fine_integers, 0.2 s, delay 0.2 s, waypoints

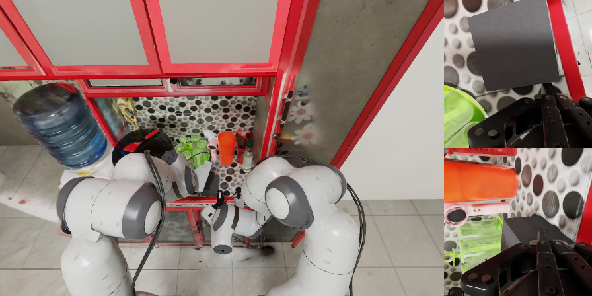R 507 -4 52, 91 3 -41, -41 -6 -91, 0. L 532 108 65, 19 -21 -96, -92 32 -25, 0. Camera -43 -24 1075, 63 1 -78, -1 -100 -1
50689,-407,5191,-15817,14524,-9818,1,53237,10802,6505,-17649,25190,-4355,0

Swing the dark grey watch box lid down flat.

51529,-87,8385,-15795,14494,-9802,0,53937,10602,9249,-17699,25163,-4314,1
